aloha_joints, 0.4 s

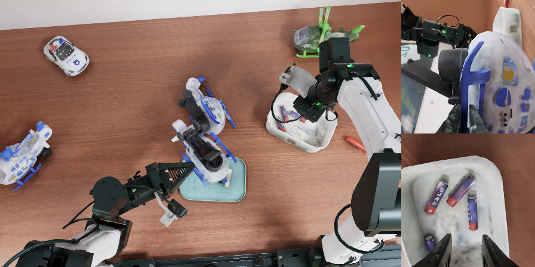R joints -4 105 79 -52 -6 -51, 384 -252 107, 21 9 -97, 73 -67 9, 23. L joints -15 80 4 72 52 91, 223 49 169, 38 -92 -4, -4 3 -100, 5. Camera 54 33 900, 32 -2 -95, -6 -100 0
[-0.269, 1.391, 0.068, 1.265, 0.907, 1.594, 0.05, -0.072, 1.832, 1.371, -0.904, -0.113, -0.885, 0.24]

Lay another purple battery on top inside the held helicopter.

[-0.269, 1.391, 0.068, 1.265, 0.907, 1.594, 0.00, -0.133, 1.897, 1.302, -0.807, -0.146, -1.013, 0.24]
